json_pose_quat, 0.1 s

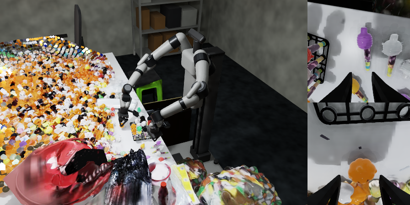R 544 -5 38, 26 3 -96, 17 98 8, 52. L 400 270 74, -6 -20 -98, -16 97 -19, 26. Camera 868 1480 1242, -30 -77 -56, -93 36 0
{"right": {"position": [0.544, -0.005, 0.038], "rotation": [0.131, 0.091, 0.987, 0.027], "gripper": 0.052}, "left": {"position": [0.400, 0.270, 0.074], "rotation": [0.040, 0.076, -0.991, 0.099], "gripper": 0.026}}

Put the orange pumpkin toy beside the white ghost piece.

{"right": {"position": [0.543, -0.002, 0.028], "rotation": [0.130, 0.089, 0.987, 0.033], "gripper": 0.053}, "left": {"position": [0.392, 0.282, 0.086], "rotation": [0.043, 0.075, -0.992, 0.091], "gripper": 0.028}}
